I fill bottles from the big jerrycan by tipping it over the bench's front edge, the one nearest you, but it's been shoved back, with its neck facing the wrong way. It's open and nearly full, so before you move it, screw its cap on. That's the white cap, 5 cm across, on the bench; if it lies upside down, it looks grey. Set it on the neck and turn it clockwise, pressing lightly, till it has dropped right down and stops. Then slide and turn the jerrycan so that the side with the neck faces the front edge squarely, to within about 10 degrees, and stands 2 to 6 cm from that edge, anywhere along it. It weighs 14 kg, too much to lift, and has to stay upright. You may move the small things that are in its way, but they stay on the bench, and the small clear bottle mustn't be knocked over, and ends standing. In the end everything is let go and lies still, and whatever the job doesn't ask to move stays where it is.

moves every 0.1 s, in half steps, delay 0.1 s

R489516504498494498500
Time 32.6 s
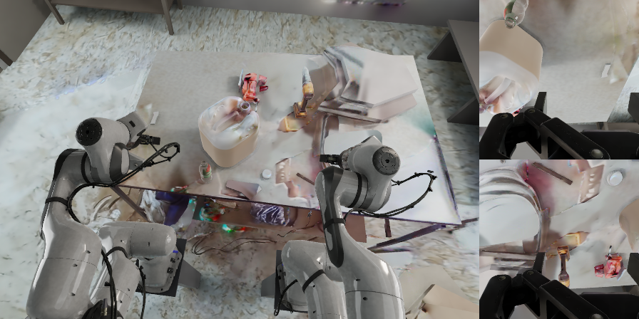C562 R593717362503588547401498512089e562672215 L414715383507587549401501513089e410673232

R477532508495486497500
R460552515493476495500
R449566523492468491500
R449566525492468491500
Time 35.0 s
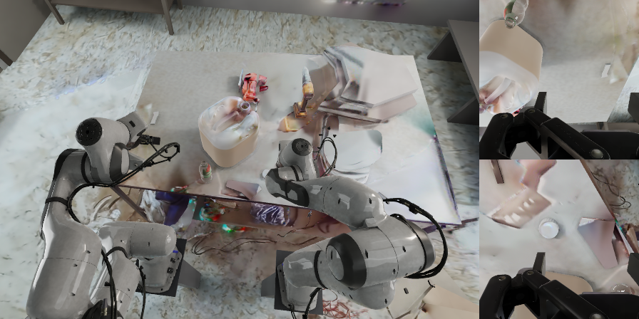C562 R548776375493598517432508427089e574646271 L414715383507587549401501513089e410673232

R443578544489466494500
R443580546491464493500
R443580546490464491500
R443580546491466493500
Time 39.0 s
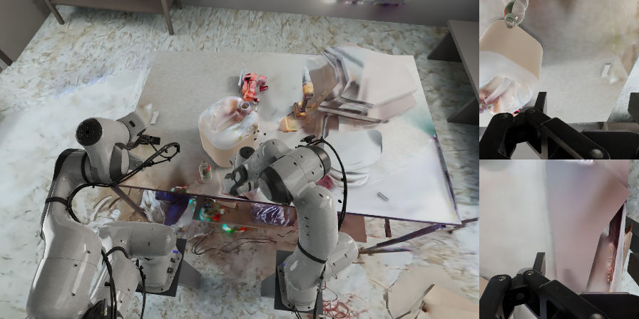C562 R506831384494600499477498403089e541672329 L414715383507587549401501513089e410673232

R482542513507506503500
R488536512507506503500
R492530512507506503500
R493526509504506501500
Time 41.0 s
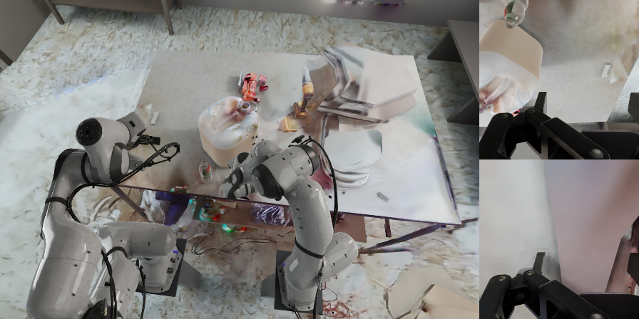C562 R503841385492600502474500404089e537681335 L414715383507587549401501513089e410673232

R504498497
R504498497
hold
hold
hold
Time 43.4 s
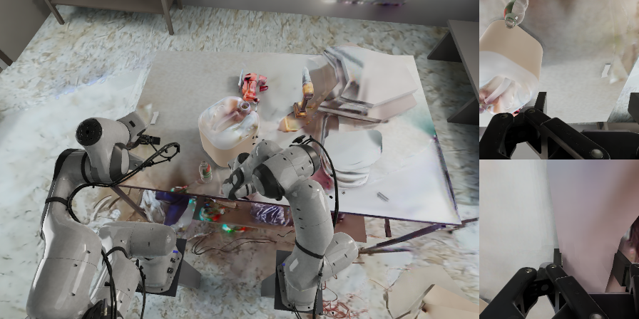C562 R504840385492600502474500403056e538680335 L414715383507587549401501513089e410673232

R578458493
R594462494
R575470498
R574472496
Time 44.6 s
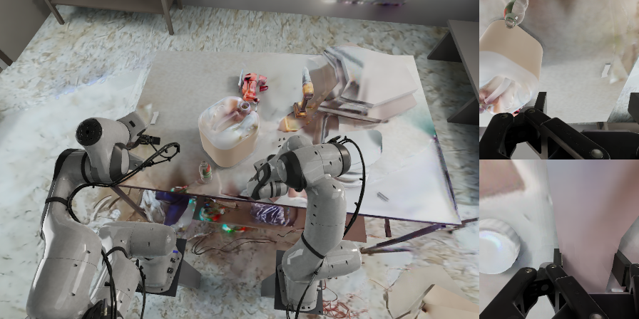C562 R537838380493600501472499404056e558674336 L414715383507587549401501513089e410673232

R575476501504494501490
R587476499504494501490
R569478501504494501490
R575478501502494500490
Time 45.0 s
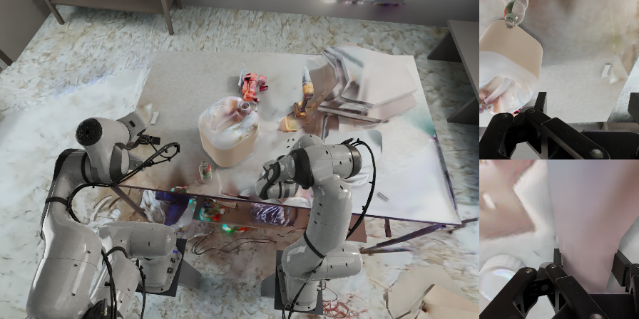C562 R548838379492600501472499404056e565673337 L414715383507587549401501513089e410673232

R577478501502494500490
R585478500502494500490
R567478503504494499490
R573478502504494499490
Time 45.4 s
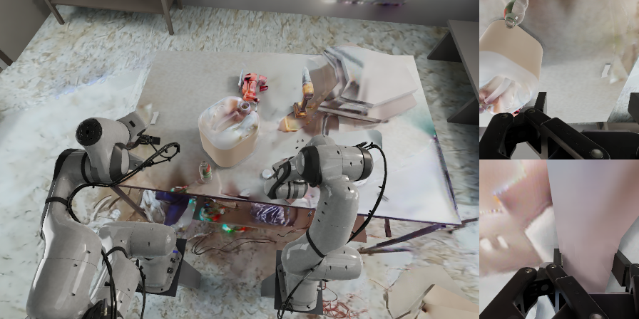C562 R560838378492600501472499404056e573672336 L414715383507587549401501513089e410673232

R569478502504494499490
R569478502502494500490
R565478503
R553480503
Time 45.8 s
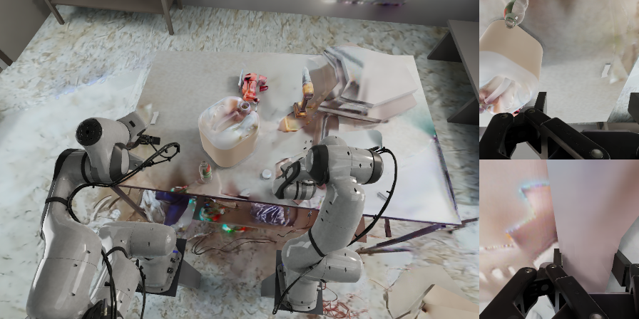C562 R571837377492600501472499404056e579672335 L414715383507587549401501513089e410673232

R537490504
R525496504
R517502507502494500490
R515508508
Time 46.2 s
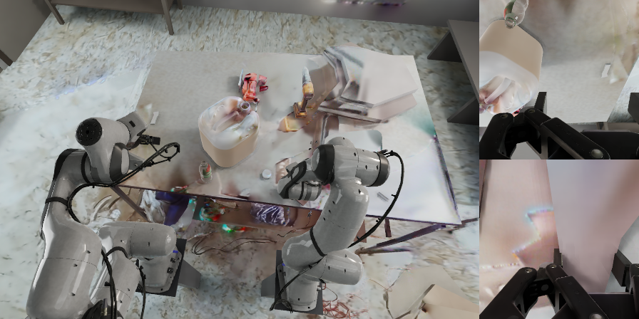C562 R574837376492600501472499404056e583672334 L414715383507587549401501513089e410673232

R516512510
R518516511
R520518513
R521516515
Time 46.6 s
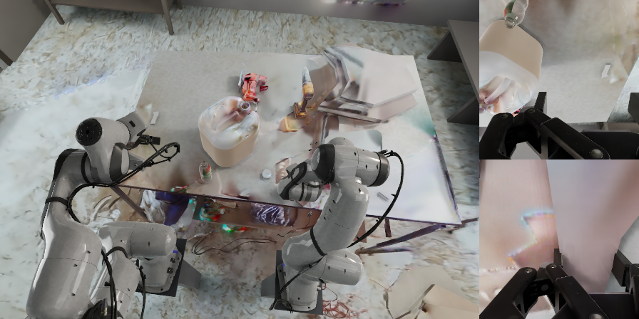C562 R575839375492600501472499404056e583673335 L414715383507587549401501513089e410673232

R519512517
R520506521
R520504523504496497490
R520504521
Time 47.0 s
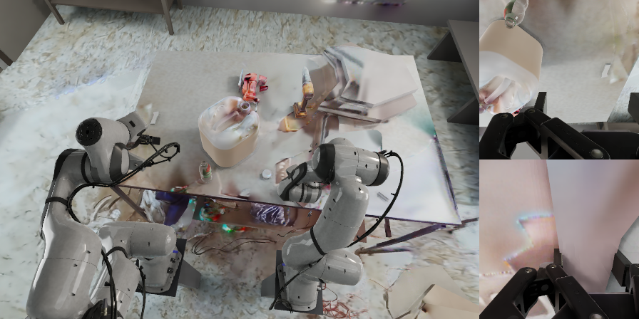C562 R575840374491600501472499404056e584674336 L414715383507587549401501513089e410673232

R520504521
R515502518
R510502512
R503502506
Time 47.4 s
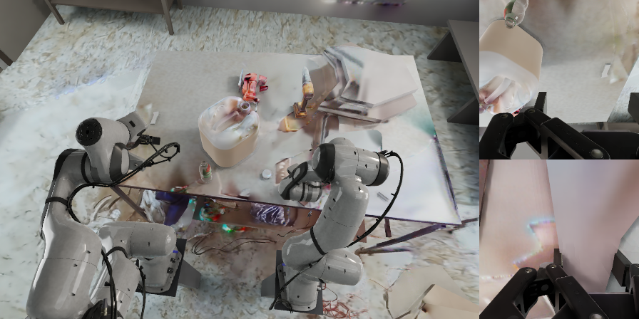C562 R577840377492600502473500404056e584674336 L414715383507587549401501513089e410673232

hold
hold
hold
R500502498498500500534
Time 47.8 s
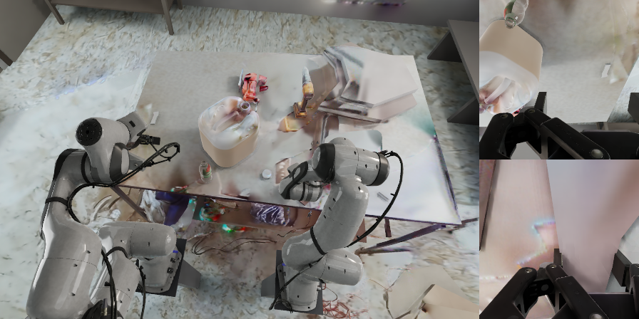C562 R577840377492600503474501403056e584675337 L414715383507587549401501513089e410673232

R500502498498500500534
R500502498498500500534
R500500498498500500525
R500498498498500500516
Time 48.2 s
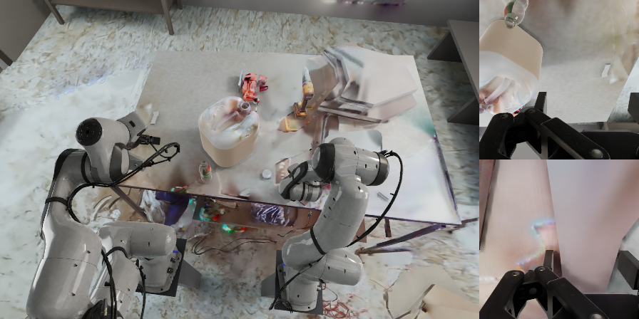C562 R577841377492600503474500403078e584675337 L414715383507587549401501513089e410673232

R500496498500500500507
R500496498
R500496498
R500496498
R500496498
R500496498
R500496498
R500496498
R500468498500498502500
R500438498501496504500
R483406509501492508500
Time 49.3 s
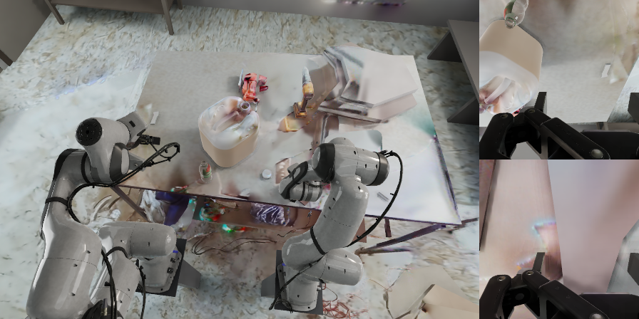C562 R577840378492600502475500403089e585673335 L414715383507587549401501513089e410673232

R471380519502490512500
R456394530502490512500
R445418538502490510500
R442448538501492508500
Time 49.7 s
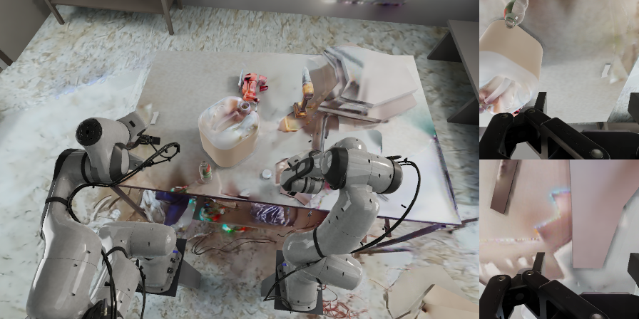C562 R572827383487599503479500402089e587666327 L414715383507587549401501513089e410673232

R430466544501492508500
R428476555501494508500
R431478558500498510500
R431480562500500510500
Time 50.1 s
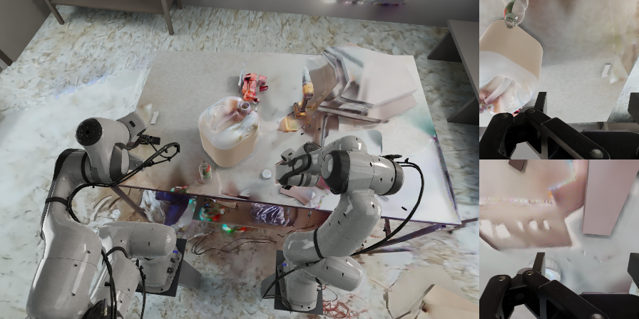C562 R563821389484599503485501401089e586664325 L414715383507587549401501513089e410673232

R431484560500502510500
R434490556500502510500
R441496548499502508500
R455500536497504509500
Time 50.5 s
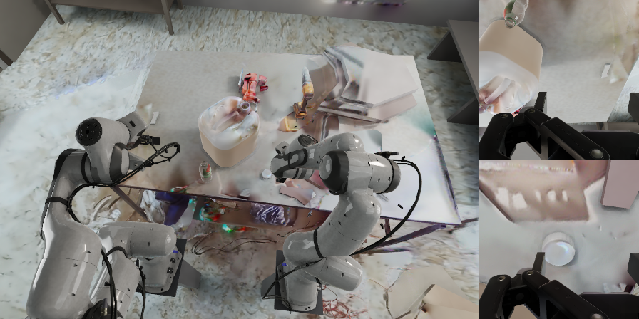C562 R554817397481598503489501401089e584664326 L414715383507587549401501513089e410673232

R461502531497506507500
R464502528497506507500
R466502528497506507500
R466502526499506506500
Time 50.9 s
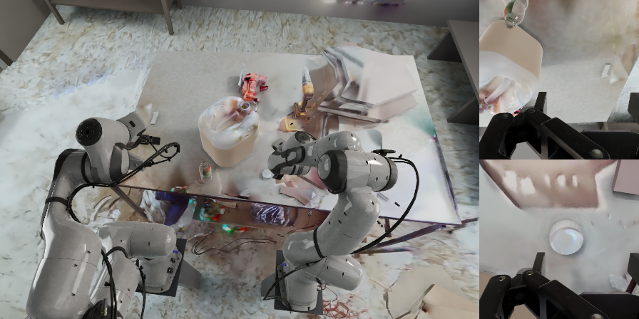C562 R551816400480598503490501400089e584665327 L414715383507587549401501513089e410673232

R467502524499506506500
R469502523499506506500
R469502521497506507500
R471502521497506507500
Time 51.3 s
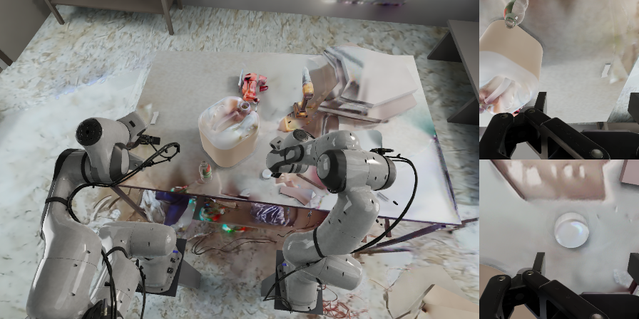C562 R549816401479598503491501400089e583666328 L414715383507587549401501513089e410673232

R475502518497508507500
R480504514497508507500
R482506511497508505500
R483506509499508504500
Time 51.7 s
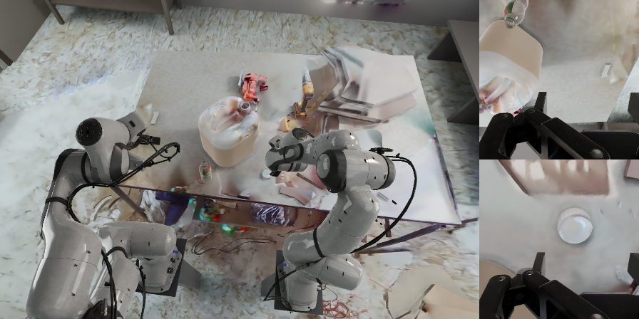C562 R548815403478598503491501400089e583666328 L414715383507587549401501513089e410673232

R483506509499508504500
R485504509499506504500
R491504508
R495502505
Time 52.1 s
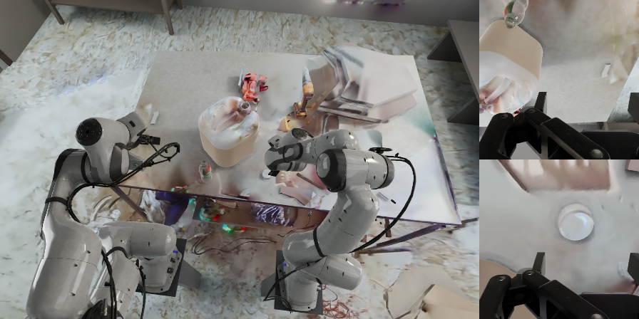C562 R546816403477597503489500401089e584667329 L414715383507587549401501513089e410673232

hold
hold
hold
hold
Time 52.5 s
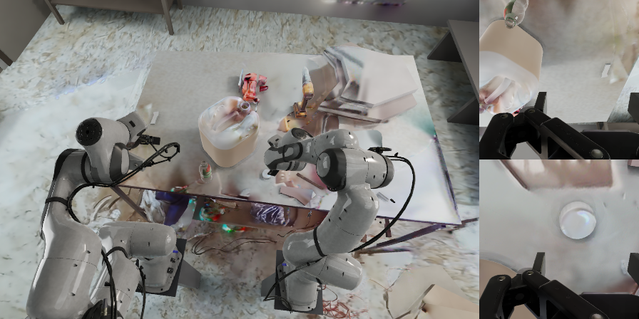C562 R545816404476597503488500401089e584668330 L414715383507587549401501513089e410673232

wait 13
R502528500
R500558500
R500558500
R498576500
R497580505
R498580511
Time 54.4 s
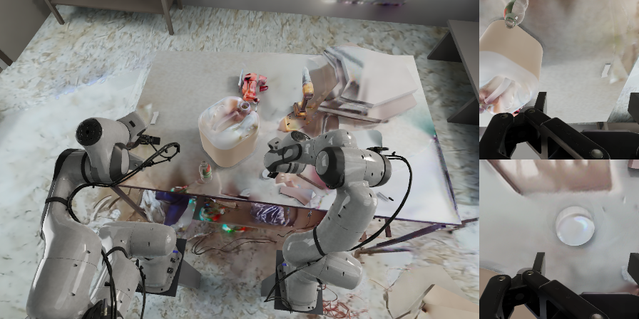C562 R545823402476597502487499401089e584671333 L414715383507587549401501513089e410673232

R498574514
R499566516
R499558516
R498550514
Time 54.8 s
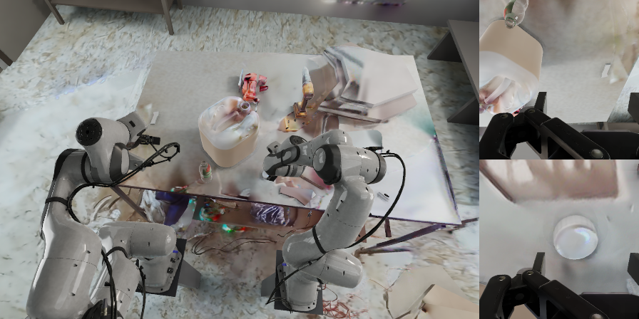C562 R545829402475597502487499401089e584676337 L414715383507587549401501513089e410673232

R500546514
R500544512
R500542512
R500542512
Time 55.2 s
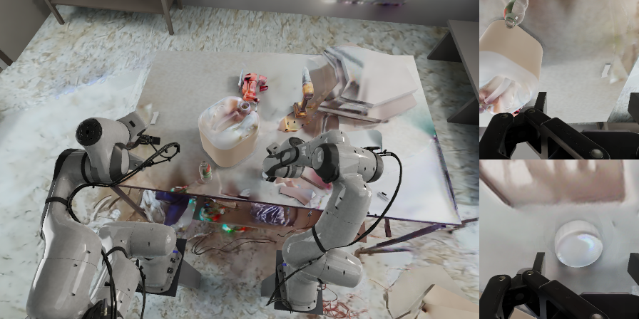C562 R545833402475597502487499401089e585679340 L414715383507587549401501513089e410673232

R500538512
R502532512
R502528510
R502524510
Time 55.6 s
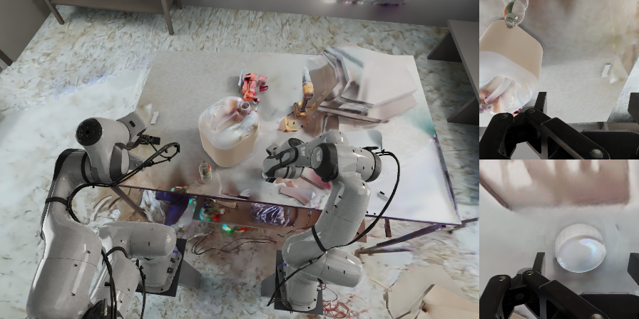C562 R545835403475597502487499401089e584681341 L414715383507587549401501513089e410673232

R502522510
R502522510
R501520508
R499516504
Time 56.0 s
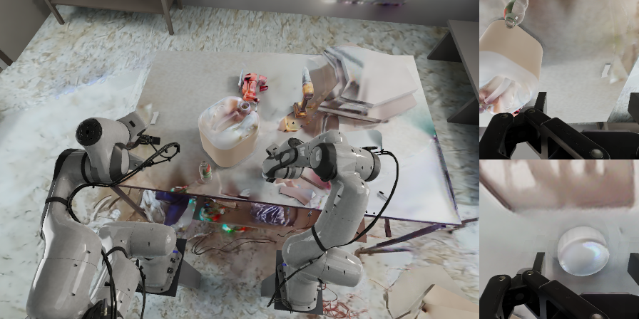C562 R545837403476597503488500401089e584681342 L414715383507587549401501513089e410673232

R498508502
hold
hold
R502496500
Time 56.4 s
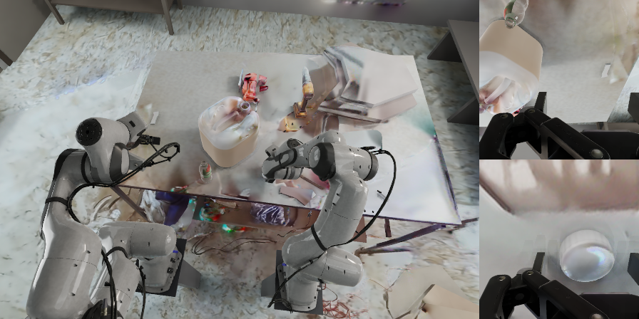C562 R545839404476597503488500401089e584683343 L414715383507587549401501513089e410673232

R502496500
R502496498
R502496498
R502496498
R502496498
R502496498
R502496498
R502496498
R502496498
R502496498
R502496498
R501498496
R501498496
R501498496
R501500494
R501496494498500500460 L500500500500500500471
R501492492498500500460 L500500500500500500471
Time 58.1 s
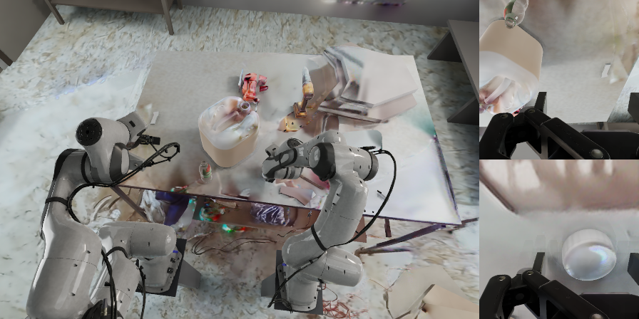C562 R545838404476597503488500401086e584683343 L414715383507587549401501513087e410673232

R501492494500500500460 L500500500500500500473
R501492494500500500460 L500500500500500500483
R501464494500500500460 L508504509500506500492
R503438493498500500460 L514508520498510500500
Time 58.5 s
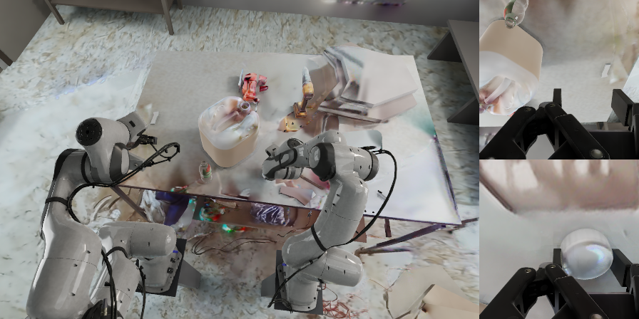C562 R545837404477597503488500401056e584682342 L414716383507587549401501513060e410673232

R503440493498500500460 L514506520498510500500
R505422491498500500460 L521508529500516500500
R504414489498500502460 L524506536500520500500
R502402486 L530506544500522498500
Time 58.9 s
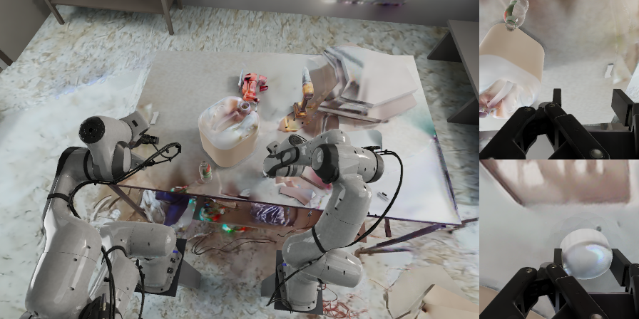C562 R546828404477597504488501401055e584675337 L416718385508588547402499518060e409670235

R502420486 L525504538500518498500
R504416485 L527504542498520498500
R501412484 L530506546498524498500
R500404486 L533506551498526498500
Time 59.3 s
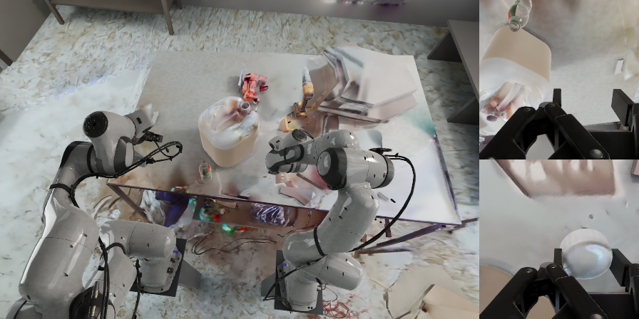C562 R547817404477597504488501401055e585668330 L419719389511588546403499525060e406666240

R500420488 L530504544498522498500
R502416488 L530506546498522498500
R502412488 L533506549498524498500
R502402488 L535508553498526498500
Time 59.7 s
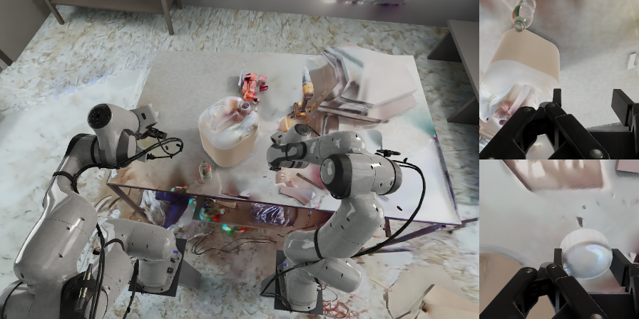C562 R548805403477597504486500401055e584661321 L422721394515589543406499535060e403661247

R502418489 L528506546498522498500
R503414491 L528506546498522498500
R500410490 L530506548500524498500
R499402492 L533508553500526498500
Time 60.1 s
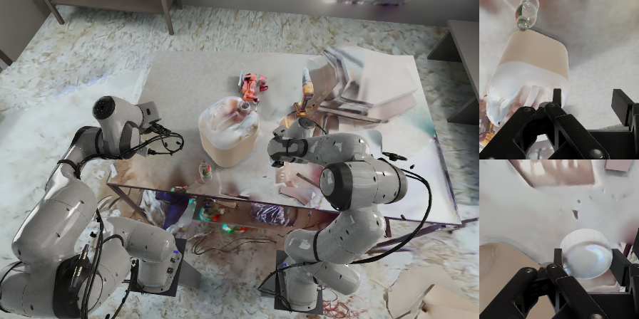C562 R549792402477597503486500401055e579654311 L427723400520590540411499546060e400656256

R497418494 L528506544500522498500
R494412501 L528508546498522498500
R489408506501494504490 L531508550498522498500
R486398513501494504490 L533508553498526498500
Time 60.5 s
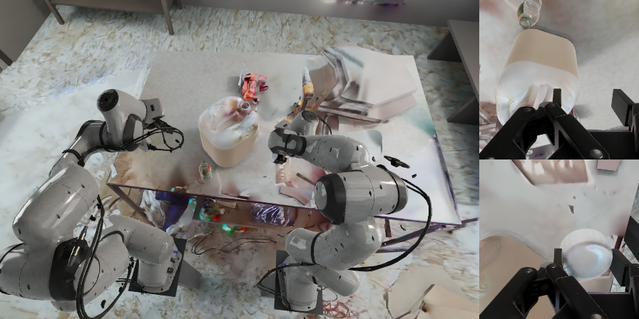C562 R550782401478598503486500401055e574650303 L430725405523590537416499554060e399653263

R485412517503494506490 L528506546500520500500
R476410528503494506490 L528508548500522500500
R468412536501494508490 L531508550500522500500
R461404543502494510490 L533508553498526498500
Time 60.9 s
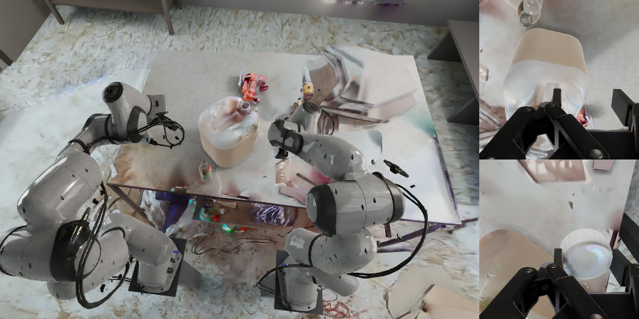C562 R550769402481598503487500401055e568648296 L434727411527591533423499564060e399650273

R460422541502496510490 L526506546498520498500
R452428551502498510490 L526508548498522500500
R441434561500500510490 L528510548498524500500
R433434572500498510490 L533510549498526500500
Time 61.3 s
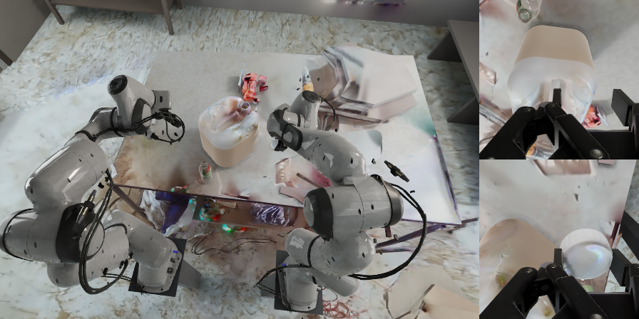C562 R547760406480598504487501401055e566647295 L437729416529591530429500570060e400648281

R440448565499498508490 L527508540496520501500
R438462575498498511490 L527508542496522501500
R433474582496498511490 L529508542496524501500
R425476594496496511490 L532510545496526501500
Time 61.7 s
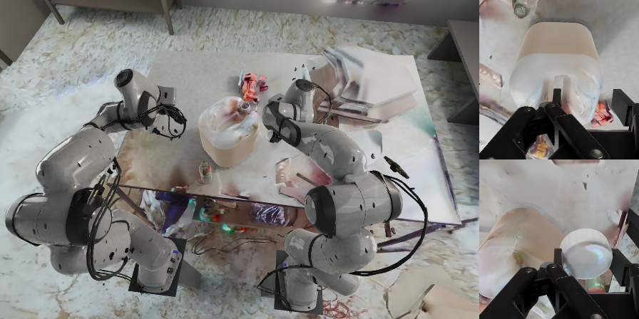C562 R540752414482598505487502401055e568649299 L442731423532591526438499578060e403646290

R435482582496496513490 L525508538496522501500
R431488587496498513490 L525510540494522501500
R434494590496498513490 L527510542494524501500
R427496597496498511490 L530510546494526501500
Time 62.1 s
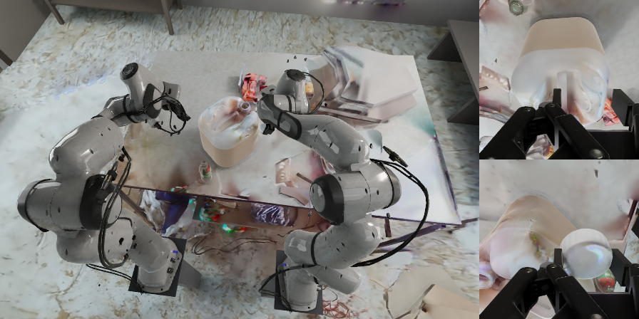C562 R533750422481598505487502401055e572652307 L445733427534592522445500583060e407646297

R437498584496498511490 L525508540496522501500
R436502588496498511490 L527510542496522501500
R436502592495498509490 L528510544496524501500
R431502599495498509490 L530510546496526501500
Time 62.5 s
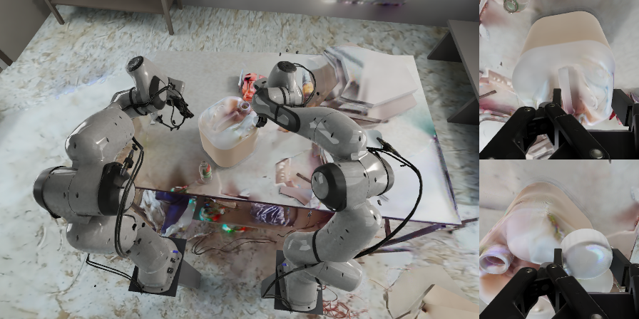C562 R526750432480598505488502401055e575657317 L449735432535592517454501589060e413646305

R439504585495498509490 L525508540496522503500
R438506588495500509490 L525508540496520503500
R440508587495500509490 L525508538496520501500
R440506589495500509490 L522506535496520501500
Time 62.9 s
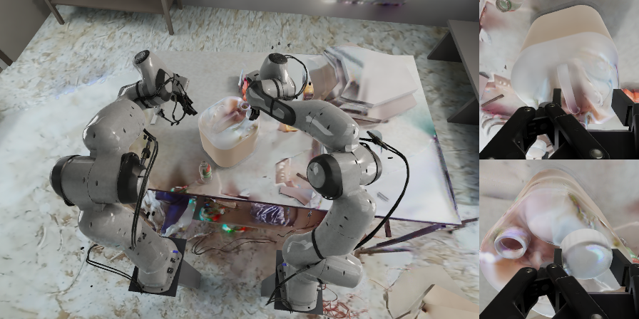C562 R518749441480598505488502401055e574664327 L453737438536592513463502593060e419648313

R443508583495498507490 L518506534496518501500
R456510566495498507490 L512504524498514500500
R463510559497500507490 L510502521498512500500
R469510554497500507490 L507500515498510500500
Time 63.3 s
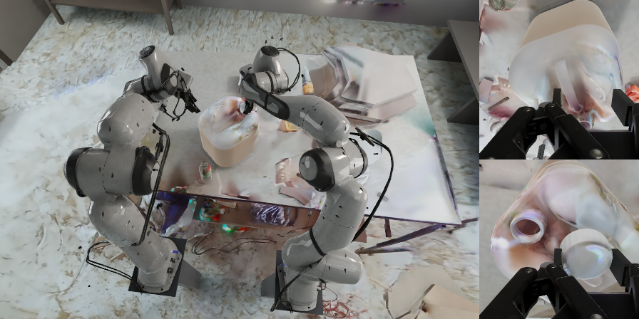C562 R512749449479598504488502401055e571671335 L455738442536593509470502595060e424649319

R472508549497500507490 L504498513498510498500
R473508543497500507490 L504498511498508498500
R474510541497500505490 L502498510498508498500
R476512537 L501500508498506498500
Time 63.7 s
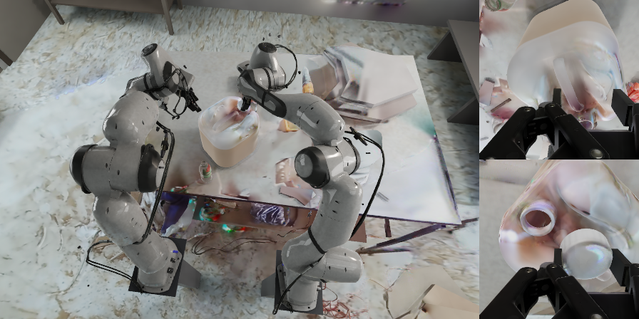C562 R509749453478598504488501401055e569676339 L457738443536593508473502596060e426650321

R476512537 L503498508498506498500
R475512535497498505490 L503498508498506498500
R481512532497498507490 L503498506498506498500
R484514527497498507490 L501498504
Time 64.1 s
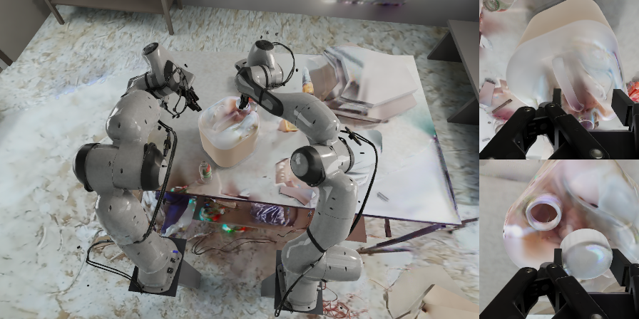C562 R507749456479598504488501401055e566679342 L457739444536593507475502597060e427651323

R490514522
R491514520
R492512515 L500496500
R490512516
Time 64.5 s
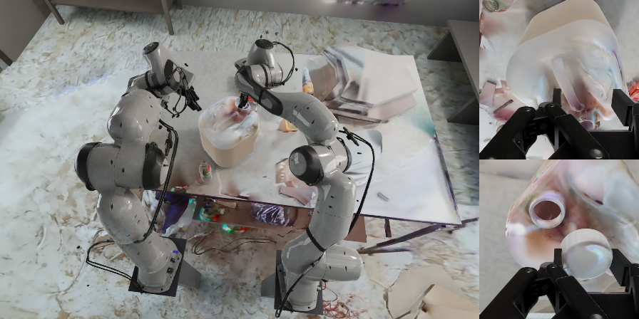C562 R506749457478597503487500401055e566681343 L457739445536593507476503597060e428651323

R492510515
R494502515
R500496512
R503492508
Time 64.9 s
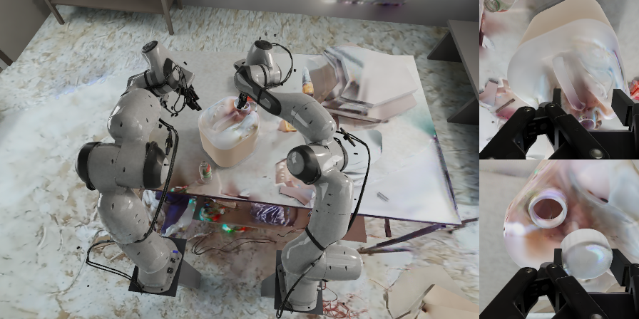C562 R505752459476597502488499401055e565684345 L457738445537593506476503597060e428652324

R502490502
R502494498
R499498496
R499500494
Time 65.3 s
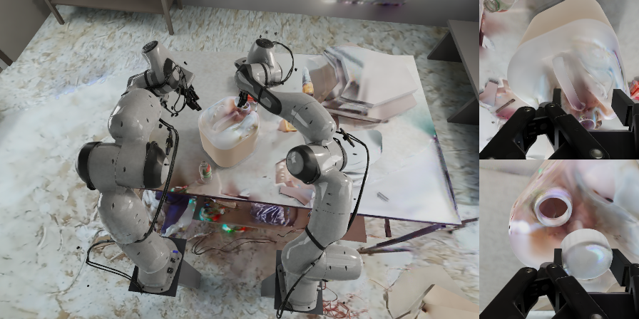C562 R505750460476597503488500401055e564685346 L457739445537593506476503597060e428652324

R499500494
R499500494
R501500494
R501500496
R501500496
R501500496
R501500496
R501500496
R501500496
R501498496
R502498498
R502496498
hold
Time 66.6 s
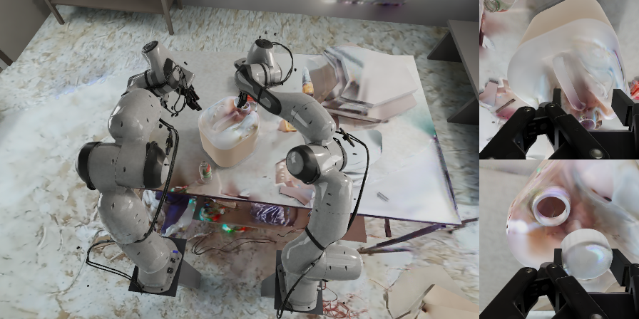C562 R505751459476597502489499401055e564685345 L457739445537593506477503597060e428652324

hold
hold
hold
hold
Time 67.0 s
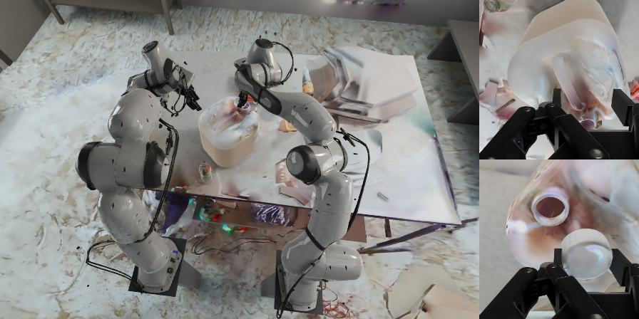C562 R505750459476597502489499401055e565684345 L457739445537593506477503597060e428652324

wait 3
R512518522
R527538540
R528540546
R523554551
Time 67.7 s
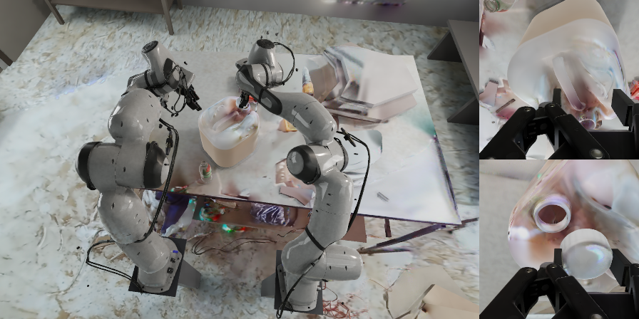C562 R508752460477597502488499401055e565685346 L457739445537593506477503597060e428652324

R515558552
R510558549
R503546542
R498542535
